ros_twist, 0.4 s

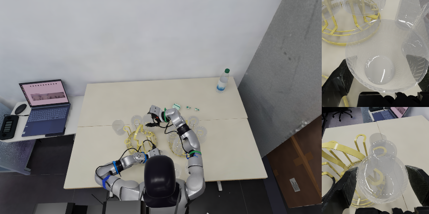R 399 64 207, 15 85 -50, 98 -18 -1, 70. L 211 -8 57, 12 -83 -55, -99 -16 2, 76. Camera -129 -6 1128, 55 -1 -83, -6 -100 -3

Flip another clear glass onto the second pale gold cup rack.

right_twist: {linear: {x: -0.005, y: 0.004, z: -0.045}, angular: {x: -0.01, y: -0.02, z: 0.00}}
right_gripper: {position: 0.055}
left_twist: {linear: {x: 0.000, y: -0.001, z: 0.001}, angular: {x: 0.00, y: 0.01, z: 0.00}}
left_gripper: {position: 0.058}
